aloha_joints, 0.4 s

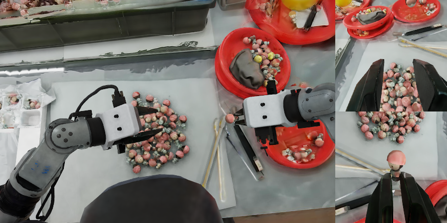R joints -10 -82 -6 -21 32 12 68, 229 -171 128, 17 61 -77, 98 -6 18, 8. L joints -46 54 -24 -31 -40 41 -44, 245 -4 146, 13 -89 -44, -98 -6 -16, 31. Camera 98 -4 675, 29 -5 -95, -17 -99 0
[-0.803, 0.937, -0.417, -0.550, -0.694, 0.715, -0.772, 0.38, -0.166, -1.430, -0.101, -0.372, 0.554, 0.204, 1.187, 0.09]

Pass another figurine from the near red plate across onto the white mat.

[-1.062, 0.731, -0.511, -0.545, -0.694, 0.867, -0.698, 0.39, -0.453, -1.340, 0.038, -0.434, 0.647, 0.286, 1.119, 0.00]
